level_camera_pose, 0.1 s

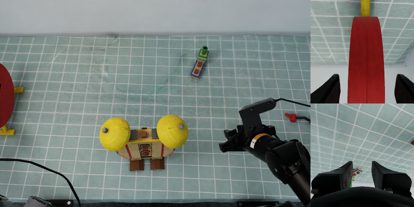R 213 709 227, -19 84 50, -94 -1 -33, 32. L -489 704 247, -1 70 72, -100 -1 -1, 49. Camera 852, 0 92 40, 100 0 0
R553677307481584550406499467032 L378676312499570572400499499049

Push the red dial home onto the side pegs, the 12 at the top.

R553675308480582553406499466034 L378677311500570571400500500050
